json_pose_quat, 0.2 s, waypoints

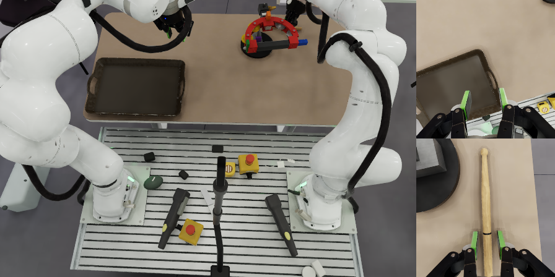R 750 -300 16, 2 31 -95, 100 -6 0, 34. L 444 157 261, 16 -4 -99, -26 -97 0, 49. Camera -313 9 1073, 41 2 -91, 4 -100 -1
{"right": {"position": [0.750, -0.300, 0.016], "rotation": [0.108, -0.721, -0.675, -0.112], "gripper": 0.034}, "left": {"position": [0.444, 0.157, 0.261], "rotation": [0.011, 0.988, -0.130, 0.084], "gripper": 0.049}}

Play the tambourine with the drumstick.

{"right": {"position": [0.749, -0.300, 0.017], "rotation": [0.107, -0.720, -0.676, -0.113], "gripper": 0.000}, "left": {"rotation": [0.012, 0.988, -0.130, 0.084]}}
